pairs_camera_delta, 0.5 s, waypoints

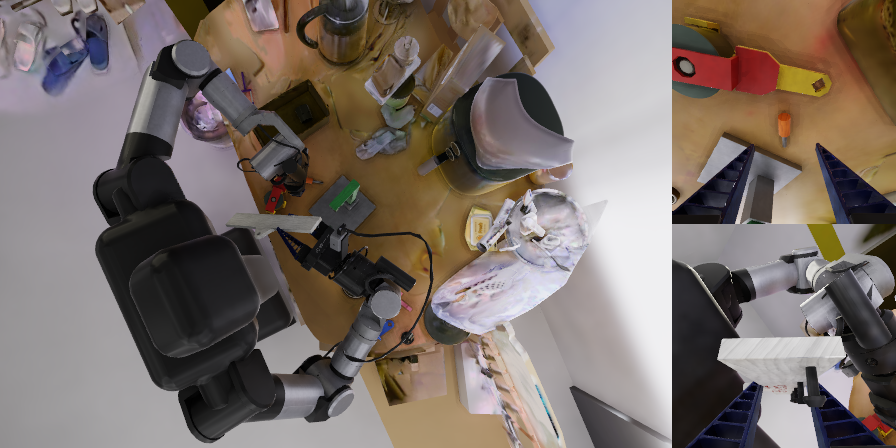R -114 -2 1024, -79 -61 -4, 48 -66 58, 46. L -91 -137 1298, 10 8 99, 15 -99 7, 68. Camera 1347, 1 -6 -100

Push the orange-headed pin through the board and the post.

R: position x=+0 y=+0 z=+0 grip=-46 | L: position x=-2 y=+2 z=+24 rotation rx=+0.3 ry=+0.1 rz=+0.1 grip=-23
